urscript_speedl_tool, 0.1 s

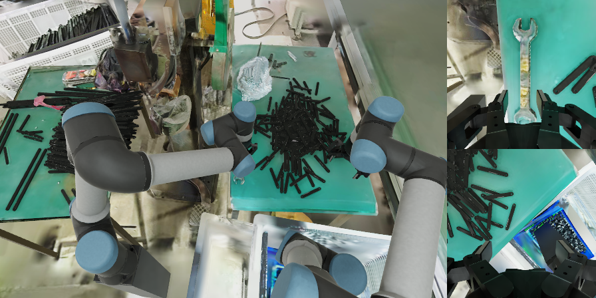R 410 787 432, 0 100 -3, 69 -2 -73, 85. L 78 971 590, -1 100 0, 100 1 -8, 39. Camera 1101, 1 84 54, 100 -1 0

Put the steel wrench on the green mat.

speedl(in_tool([0.000, 0.000, 0.000, 0.00, 0.00, 0.00]), a=5) # right
rq_move(0) # right
speedl(in_tool([-0.002, -0.005, -0.004, 0.00, 0.00, 0.00]), a=5) # left
rq_move(137) # left
